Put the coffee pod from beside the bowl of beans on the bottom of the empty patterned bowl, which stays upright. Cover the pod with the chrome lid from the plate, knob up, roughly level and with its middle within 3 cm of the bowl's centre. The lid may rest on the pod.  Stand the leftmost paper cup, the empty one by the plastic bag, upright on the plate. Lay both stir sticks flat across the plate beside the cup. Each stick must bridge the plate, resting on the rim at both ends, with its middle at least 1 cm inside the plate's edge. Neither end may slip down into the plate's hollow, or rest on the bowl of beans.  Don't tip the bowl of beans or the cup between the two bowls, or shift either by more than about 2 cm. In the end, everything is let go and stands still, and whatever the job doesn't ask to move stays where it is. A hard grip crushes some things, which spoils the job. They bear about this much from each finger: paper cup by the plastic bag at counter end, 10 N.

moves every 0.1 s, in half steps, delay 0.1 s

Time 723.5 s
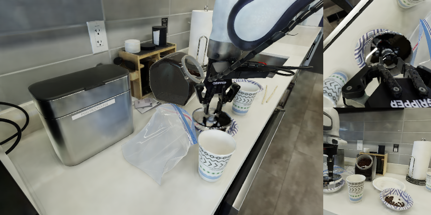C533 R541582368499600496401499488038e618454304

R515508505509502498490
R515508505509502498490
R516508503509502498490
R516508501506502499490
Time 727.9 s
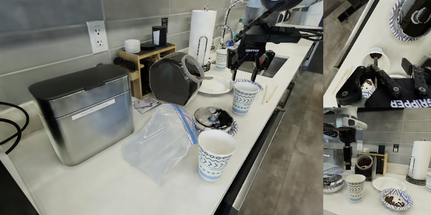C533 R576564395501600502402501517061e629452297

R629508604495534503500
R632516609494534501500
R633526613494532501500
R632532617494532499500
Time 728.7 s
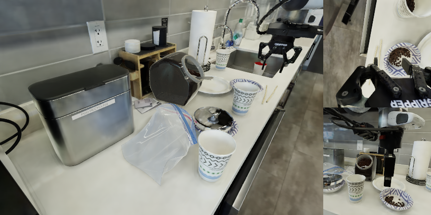C533 R617569425501600500415501553061e630456316

R591592601500512502500
R569600585
R537586560
R516568542501496506500
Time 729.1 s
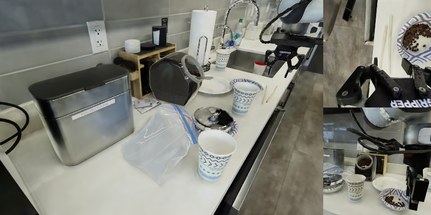C533 R630581436503600499419503559061e631461329

R503540529501496506500
R496518522503496507500
R495508517503496507500
R495504513502496509500
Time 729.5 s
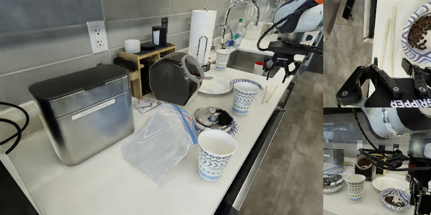C533 R631586438503600498419504558061e630463334

R496506511502496509500
R496506509502496509500
R498508510503498507500
R498506508
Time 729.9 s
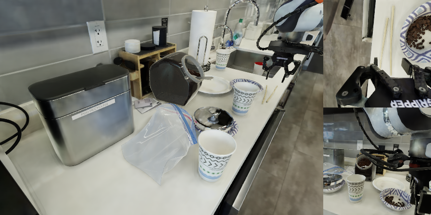C533 R631586439501600499418501557061e630464334

R497506504
R496502501
R496500501
R496498499
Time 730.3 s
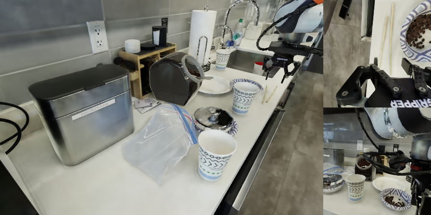C533 R631587440500600500418500557061e631464335

hold
hold
hold
hold
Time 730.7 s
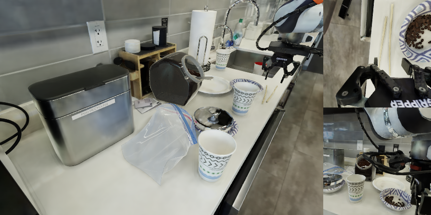C533 R631587440500600500418500557061e631464336

R508508510
R515518519500502500500
R519544526
R521568530500504500500
R514578523
R507578518
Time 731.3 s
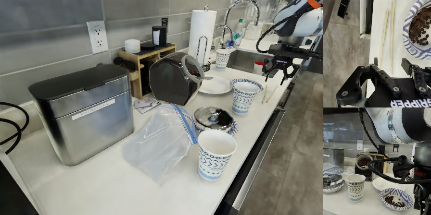C533 R634593442500600500419500559061e631467339

R502562513
R498544510
R498522508
R499508506
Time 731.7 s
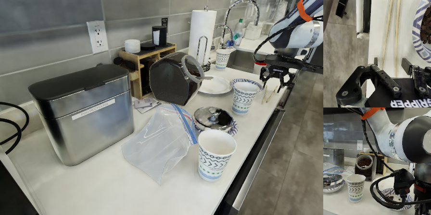C533 R634602443500600500420500559061e631471344

R499502504
hold
hold
hold
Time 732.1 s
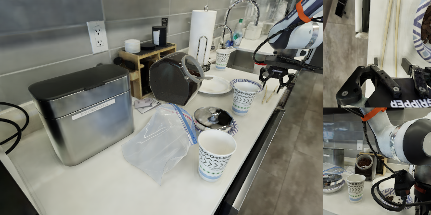C533 R634602444500600500419500559061e631471345

R500502500500498500460
R500502500500498500460
R500502500500500500460
R500500500500500500460
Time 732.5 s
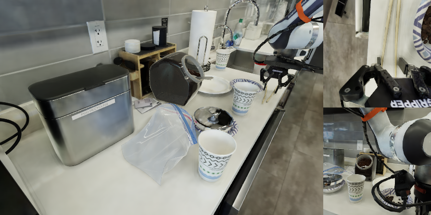C533 R634602444500600500419500558038e631471345

R500500500500500500462
R498502500498500500471
R498502498498500500481
R498502498498500500490
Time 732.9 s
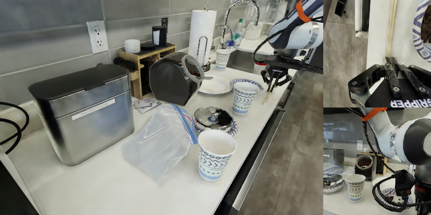C533 R634602444500600500419500558008e631471345

R498502498498500500492
R498502498498500500492
R498502498498500500492
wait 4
R499486496
R501472496
R501442496
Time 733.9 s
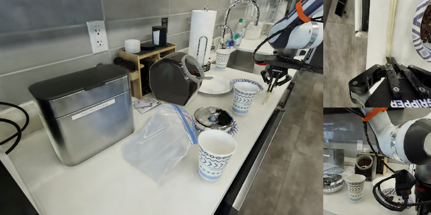C533 R634602444499600499419500558008e631471345

R500412498
R503408496
R503412494
R504438489
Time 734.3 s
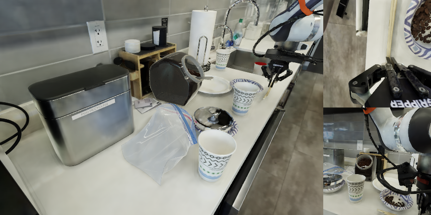C533 R633593445499600499419500558008e631469343

R507460487
R509474487
R508480489
R508482489
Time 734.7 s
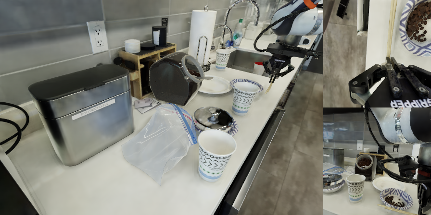C533 R633590445498600499419499558008e631468341

R508482489
R508484489
R508490489
R506496491
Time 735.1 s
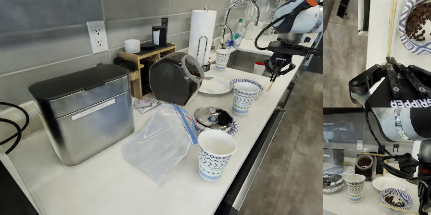C533 R634588445499600499419499558008e631467339

R503502493
R500504498
R500504502
R499502504
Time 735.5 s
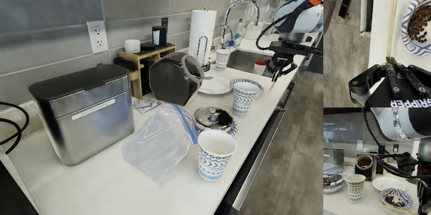C533 R634588443500600499419500558008e631466338

R499502506
R501502504
R501502504
R501502504
R499502506
R499502506
R499502506
R488494512502502498493
R474488517502506498493
